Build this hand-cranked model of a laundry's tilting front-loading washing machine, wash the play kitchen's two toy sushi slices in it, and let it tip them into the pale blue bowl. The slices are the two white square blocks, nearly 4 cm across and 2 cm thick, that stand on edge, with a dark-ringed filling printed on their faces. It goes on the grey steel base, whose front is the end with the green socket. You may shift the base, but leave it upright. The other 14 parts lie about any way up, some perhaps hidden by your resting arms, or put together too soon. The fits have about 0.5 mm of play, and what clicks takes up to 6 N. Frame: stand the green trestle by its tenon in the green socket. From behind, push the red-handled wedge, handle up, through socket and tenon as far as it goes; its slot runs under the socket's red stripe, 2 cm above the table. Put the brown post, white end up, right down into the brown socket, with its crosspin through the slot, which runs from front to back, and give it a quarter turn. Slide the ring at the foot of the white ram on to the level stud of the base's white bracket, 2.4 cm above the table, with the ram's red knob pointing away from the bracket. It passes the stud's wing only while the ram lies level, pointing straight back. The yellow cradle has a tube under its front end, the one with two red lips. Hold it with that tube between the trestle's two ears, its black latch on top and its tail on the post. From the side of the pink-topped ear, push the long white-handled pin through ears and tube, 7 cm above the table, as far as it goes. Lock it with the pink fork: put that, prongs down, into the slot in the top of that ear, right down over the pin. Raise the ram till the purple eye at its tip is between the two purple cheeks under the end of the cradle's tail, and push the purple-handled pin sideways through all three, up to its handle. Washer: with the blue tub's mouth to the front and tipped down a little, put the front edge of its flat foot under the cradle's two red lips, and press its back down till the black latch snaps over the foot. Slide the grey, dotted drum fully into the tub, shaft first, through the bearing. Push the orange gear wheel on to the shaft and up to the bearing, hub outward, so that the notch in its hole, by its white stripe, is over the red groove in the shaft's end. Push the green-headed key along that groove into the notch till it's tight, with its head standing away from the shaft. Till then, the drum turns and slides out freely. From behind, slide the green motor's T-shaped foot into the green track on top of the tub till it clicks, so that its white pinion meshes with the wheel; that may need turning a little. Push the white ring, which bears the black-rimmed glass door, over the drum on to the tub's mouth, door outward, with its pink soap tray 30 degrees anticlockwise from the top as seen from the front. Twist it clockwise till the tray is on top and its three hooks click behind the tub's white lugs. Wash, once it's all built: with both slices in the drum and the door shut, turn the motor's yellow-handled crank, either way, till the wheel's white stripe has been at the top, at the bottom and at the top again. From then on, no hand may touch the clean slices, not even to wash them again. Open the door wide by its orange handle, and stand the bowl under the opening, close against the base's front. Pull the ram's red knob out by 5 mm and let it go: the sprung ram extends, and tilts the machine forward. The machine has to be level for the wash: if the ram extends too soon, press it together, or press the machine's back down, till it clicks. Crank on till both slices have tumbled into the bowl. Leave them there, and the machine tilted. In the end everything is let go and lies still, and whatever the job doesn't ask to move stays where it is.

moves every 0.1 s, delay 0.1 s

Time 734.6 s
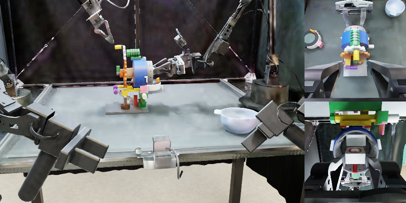C517 R499559522402511486514497401036 L465535516558581508485501599044

R495501499
R496501499
R495500499
R495500498
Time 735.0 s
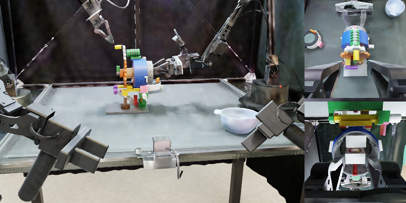C517 R498560522402511486514497401036 L465535516558581508485501599044

R495500499
R496500499
R497500500
hold
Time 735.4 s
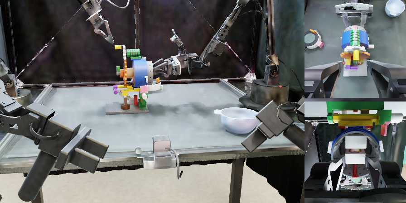C517 R496560521402511486514497401036 L465535516558581508485501599044

hold
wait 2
R500503500500500500514
R502506499500500499506
R501502500500500500505
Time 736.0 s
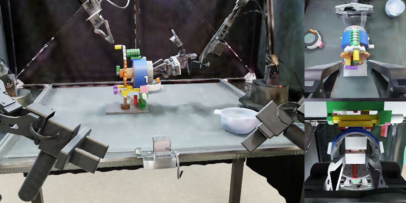C517 R496560521402511486514497401040 L465535516558581508485501599044

R500497500
R500497500
R500497499
R508496500
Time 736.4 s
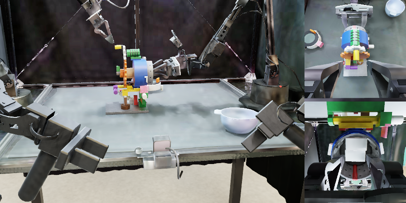C517 R496561522402512486514498401042 L465535516558581508485501599044

R516495501
R515496501
R516497504
R516500505
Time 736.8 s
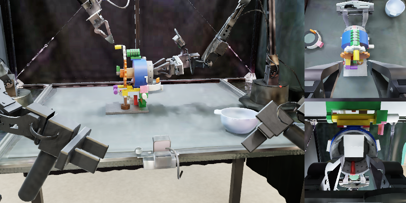C517 R499559521402511485515498401042 L465535516558581508485501599044

R516500505
R515500505499501499500
R514500504499501498500
R513499505
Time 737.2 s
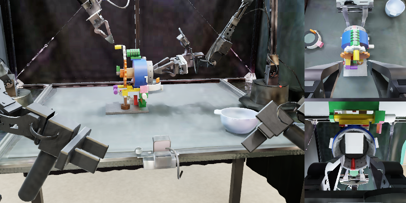C517 R502558521402510485515499401042 L465535516558581508485501599044

R513501504499501497500
R512502504499501497500
R508502504
R505503504
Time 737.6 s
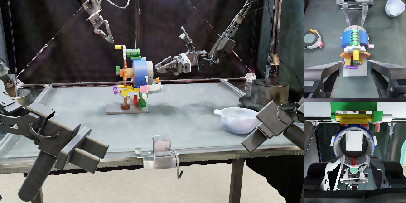C517 R505558522402512485515499401042 L465535516558581508485501599044

R504503503
R504503503
R504502503
R504503503
R503502503
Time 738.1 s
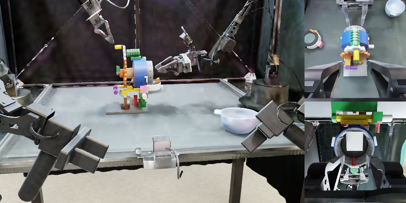C517 R506558522402513485515498401042 L465535516558581508485501599044

R502501501
R502501501
R502500501
hold
R501501501
hold
R502501501
R502502500
R502502501
R501502500
hold
R502502500
R502502500
hold
R512499503502501497513
R523496506503501494513
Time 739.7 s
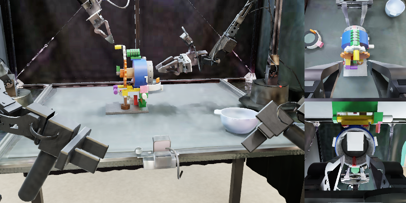C517 R506558523402513485514498401045 L465535516558581508485501599044

R519497513509503492508
R510499517515504492500
R503503518517504491500
R500504518518504491500
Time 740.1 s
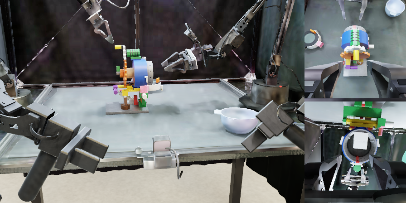C517 R512557527404525492512511401054 L465535516558581508485501599044

R498502519518504491500
R497501520518504491500
R496501520518504491500
R495502519517503490500
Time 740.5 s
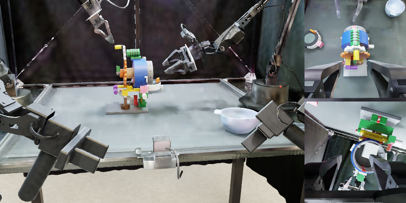C517 R513559533407536502510530405054 L465535516558581508485501599044

R495503519516502488500
R495503518516501487500
R495501519516501486500
R495498520516501486500
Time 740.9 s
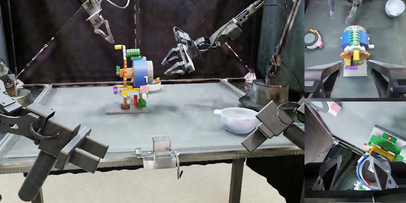C517 R512561541414549513514547413054 L465535516558581508485501599044

R495498520514501485500
R495499519513500485500
R495500518512498484500
R495501518511498483500
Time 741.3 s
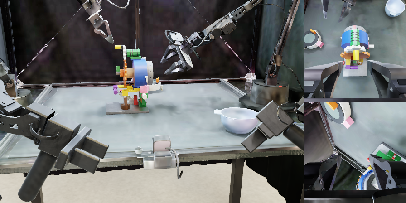C517 R512562548425561524524559423054 L465535516558581508485501599044

R495502517506498483500
R495503517505498483500
R495502520504498484500
R496503522505498483500
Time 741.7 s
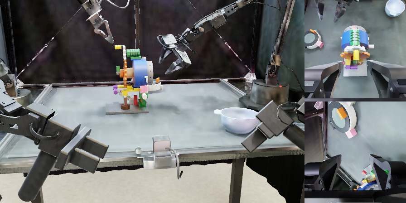C517 R511563554439574527541560431054 L465535516558581508485501599044

R496502523504497482500
R496501524504496482500
R495501524502496482500
R495501523501495482500
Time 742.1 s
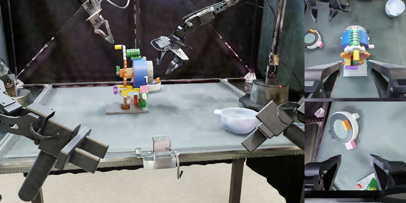C517 R511565561455585529557552437054 L465535516558581508485501599044

R493503522499494482500
R491503521498493482500
R488506520497493483500
R485507519496492484500
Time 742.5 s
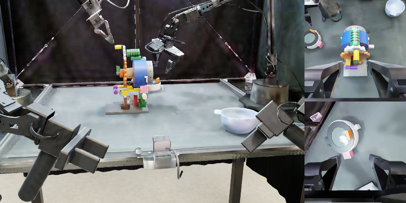C517 R508568569476594524575533443054 L465535516558581508485501599044

R483508518495491485500
R482508518494490486500
R482508515494490488500
R483507514494491490500
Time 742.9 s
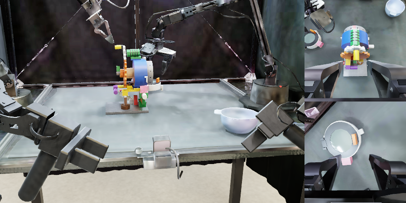C517 R504572573491598516585516451054 L465535516558581508485501599044

R484506511495492492500
R485503511495492493500
R488501506497494496500
R491500502498497498500
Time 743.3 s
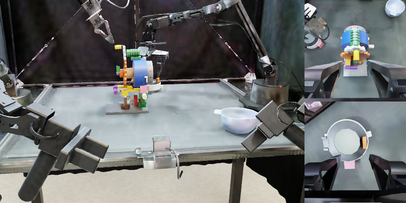C517 R499576577500600509591503459054 L465535516558581508485501599044

R491499498499497499500
R491499497499497500500
R490499495499497500500
R489499494499497500500
